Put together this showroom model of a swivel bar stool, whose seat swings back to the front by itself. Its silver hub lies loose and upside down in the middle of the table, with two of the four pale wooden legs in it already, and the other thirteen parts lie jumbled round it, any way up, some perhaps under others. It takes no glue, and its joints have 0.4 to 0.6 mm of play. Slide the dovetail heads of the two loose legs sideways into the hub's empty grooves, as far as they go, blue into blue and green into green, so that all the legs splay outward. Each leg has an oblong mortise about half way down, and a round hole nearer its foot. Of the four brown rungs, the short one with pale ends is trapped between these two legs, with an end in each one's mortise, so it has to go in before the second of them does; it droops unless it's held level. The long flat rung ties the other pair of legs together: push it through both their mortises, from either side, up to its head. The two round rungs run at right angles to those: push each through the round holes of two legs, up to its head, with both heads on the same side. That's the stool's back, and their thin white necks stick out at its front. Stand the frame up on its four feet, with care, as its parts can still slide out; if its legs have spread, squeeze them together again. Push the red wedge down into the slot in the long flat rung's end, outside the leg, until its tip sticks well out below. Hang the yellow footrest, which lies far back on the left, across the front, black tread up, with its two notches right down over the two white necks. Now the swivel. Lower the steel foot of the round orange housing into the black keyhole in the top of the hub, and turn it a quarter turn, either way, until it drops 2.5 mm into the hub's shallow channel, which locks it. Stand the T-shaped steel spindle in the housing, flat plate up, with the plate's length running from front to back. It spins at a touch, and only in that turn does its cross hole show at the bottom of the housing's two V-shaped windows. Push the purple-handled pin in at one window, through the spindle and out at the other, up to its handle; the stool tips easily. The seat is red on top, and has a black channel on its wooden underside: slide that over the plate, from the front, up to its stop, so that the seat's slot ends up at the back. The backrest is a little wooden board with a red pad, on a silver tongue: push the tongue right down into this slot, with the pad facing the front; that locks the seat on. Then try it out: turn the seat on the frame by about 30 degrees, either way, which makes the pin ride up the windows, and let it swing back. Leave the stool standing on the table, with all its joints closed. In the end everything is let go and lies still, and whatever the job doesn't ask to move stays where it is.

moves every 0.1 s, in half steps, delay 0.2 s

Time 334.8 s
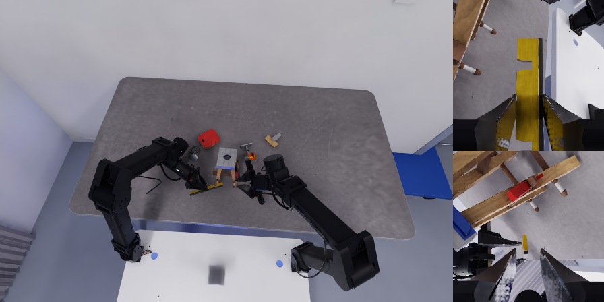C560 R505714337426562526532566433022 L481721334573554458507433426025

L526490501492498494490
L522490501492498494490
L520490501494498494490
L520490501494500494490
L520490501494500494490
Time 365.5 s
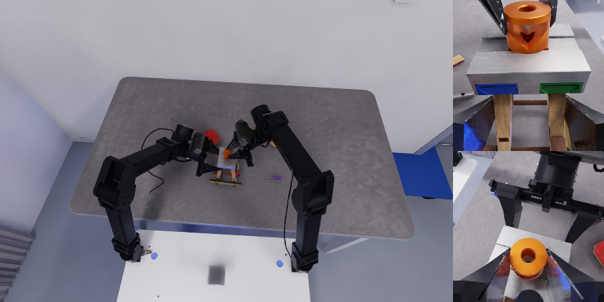C560 R498701360423562487484501599032 L494716359590541488487499401061

R500504496 L498508498
R500504496 L498508500
R500504496 L498508500
R502504498 L498508500
R502504498 L498508500
L498508500
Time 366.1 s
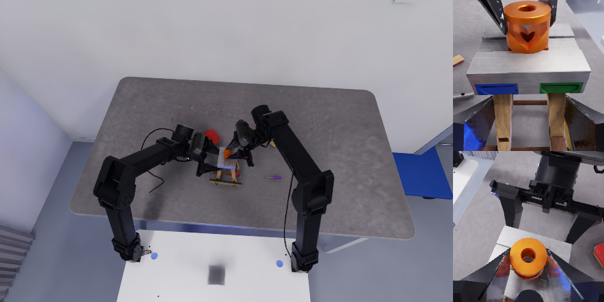C560 R498701360422561486483501599032 L494716359590541488487499401061

L498508500
L498508500
L498508500
R500502500500500498514 L498508500
R500502500500500498509 L498508500
R500502498500500498507 L498508500
R494486498 L498508500
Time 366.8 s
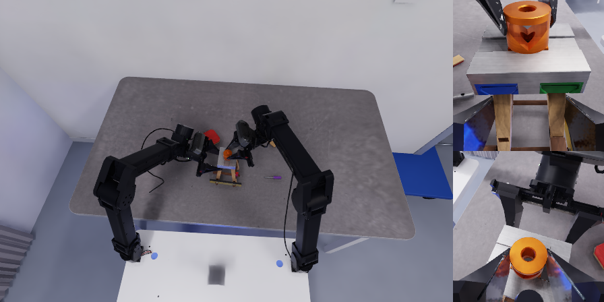C560 R499704360425564485482501598040 L494716359590541488487499401061

R494484500 L498508500
R494484500 L498508500
R496488500 L498508500
R498492500 L498508500
L498508500
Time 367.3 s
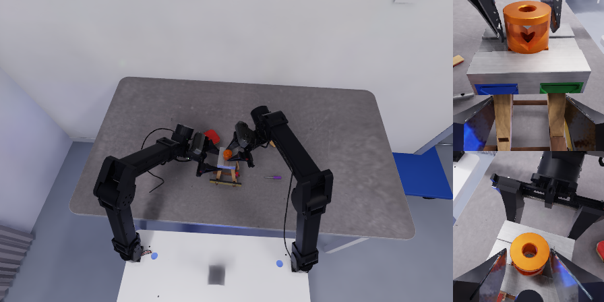C560 R499703360424563485482501598040 L494716359590541488487499401061

L498508500
L498508500
L498508500
L498508500
L498508500
L498508500
L498508500
L498508500
L498508500
L498508500
R516486503 L498508500
R532472507500500502500 L498508500
R542468508500500504511 L498508500
R544472508500500502511 L498508500
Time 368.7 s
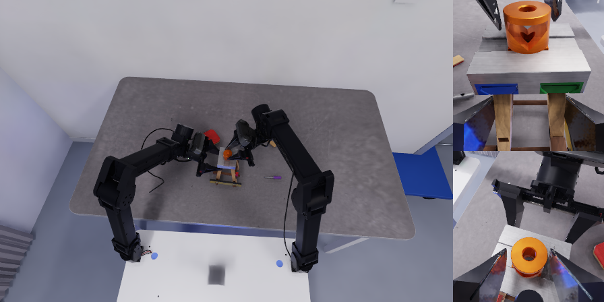C560 R500699360423562486482500598040 L494716359590541488487499401061

R544472506502504500506 L498508500
R546472506502506498500 L498508500
R545488520495516488500 L498508500
R541508530487524481500 L498508500
R538530536481530475512 L498508500
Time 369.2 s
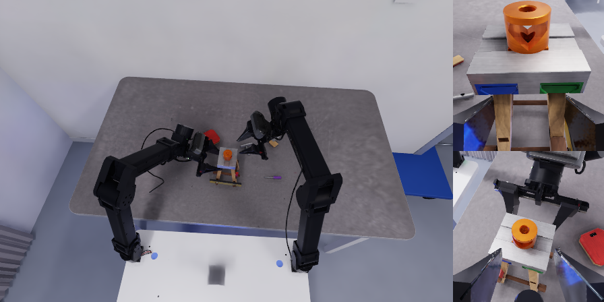C560 R511690363422562492488498599049 L494716359590541488487499401061

R536538536477532473512 L498508500
R534538539479532475507 L498508500
R534540539479534475500 L498508500
R532540539481536477512 L498508500
R530540539481536477512 L498508500
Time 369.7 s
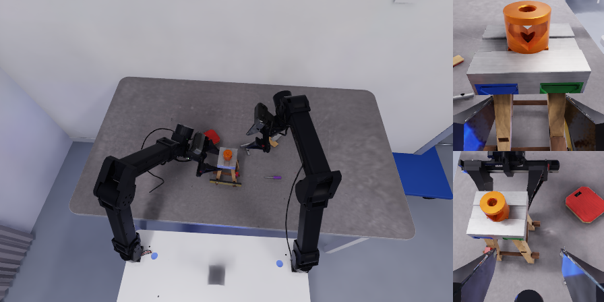C560 R518695371432573498510511599059 L494716359590541488487499401061

R528540539485536477507 L498508500
R526542537485536477500 L498508500
R524542537485536477500 L498508500
R522546537487538479500 L498508500
R518548533487538479500 L498508500
